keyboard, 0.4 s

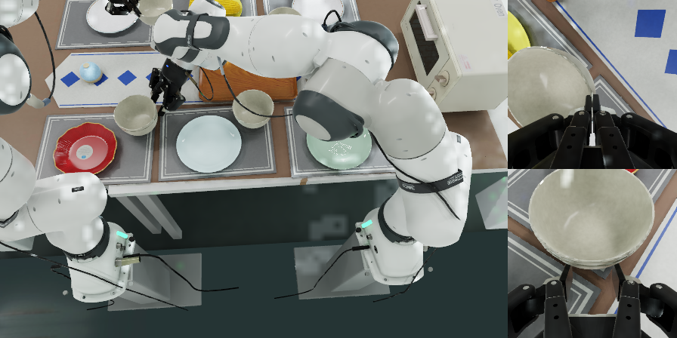R -285 891 601, -54 74 -40, -60 0 80, 46. L -338 759 841, 14 96 23, -64 26 -72, 4. Camera 931, 0 91 41, 100 0 0

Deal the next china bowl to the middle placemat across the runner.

L> d11 f46 w20 e3 x4
